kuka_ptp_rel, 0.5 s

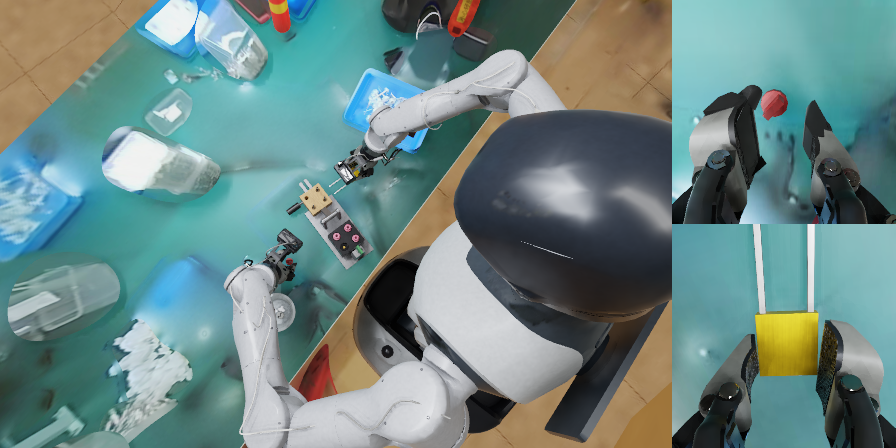R joints -11 -51 -28 -75 -30 -22 19, 424 -160 13, 11 41 -90, 97 -25 1, 40. L joints 37 -43 -16 -78 60 -49 -21, 391 200 51, 1 -46 -89, -100 -3 1, 25. Camera 215 203 1179, 12 -16 -98, -77 -63 1

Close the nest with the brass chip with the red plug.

R: GRIP(26.4)
L: PTP_REL {A1 -13.53, A2 -5.29, A3 16.70, A4 7.70, A5 15.11, A6 -6.21, A7 20.05}
L: GRIP(23.9)
